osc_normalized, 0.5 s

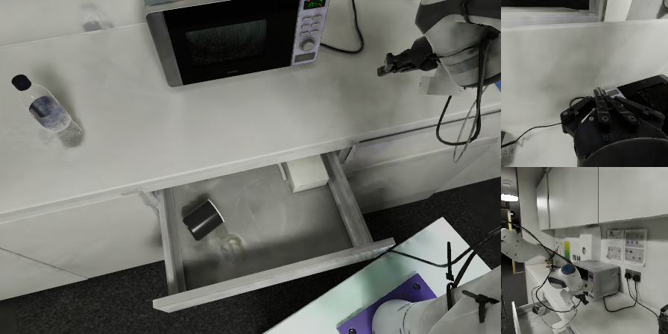R 514 -277 512, 54 14 -83, 26 91 32, 0. Camera 170 305 1118, 40 -23 -89, -50 -86 -1

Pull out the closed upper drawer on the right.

[-0.926, -0.568, -0.357, 0.573, -0.170, -0.930, 1.00]
